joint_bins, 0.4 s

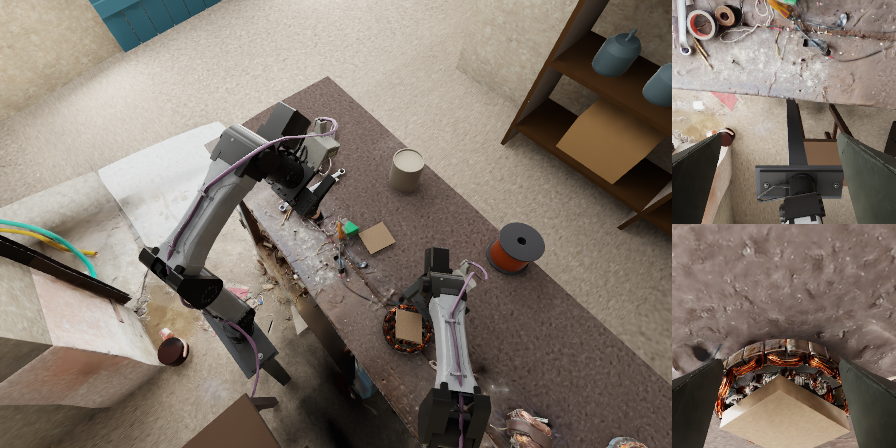R joints 41 146 134 -68 13 47, 394 15 33, 27 -5 -96, -13 -99 2, 87. L joints 12 85 111 -87 6 10, 276 357 320, 50 0 -87, 1 -100 0, 87. Camera 33 -31 972, 34 38 -86, 74 -67 0

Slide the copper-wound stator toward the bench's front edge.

140 114 102 137 131 140 255 128 128 128 128 128 128 255
